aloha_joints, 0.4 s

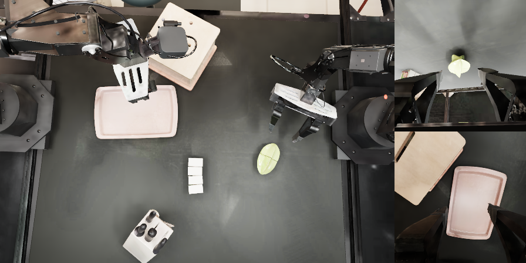R joints 11 -3 17 -1 64 -4, -67 -96 178, -6 22 -97, 97 26 0, 52. L joints -28 -8 56 49 60 52, 32 228 72, 59 -22 -78, 35 94 0, 53. Camera 130 13 766, -14 0 -99, -3 100 1
[-0.486, -0.136, 0.983, 0.860, 1.047, 0.900, 1.00, 0.196, -0.048, 0.295, -0.012, 1.115, -0.065, 1.00]

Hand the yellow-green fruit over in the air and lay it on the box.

[-0.372, 0.004, 1.025, 1.026, 0.878, 0.771, 1.00, 0.196, -0.048, 0.295, -0.012, 1.115, -0.065, 1.00]
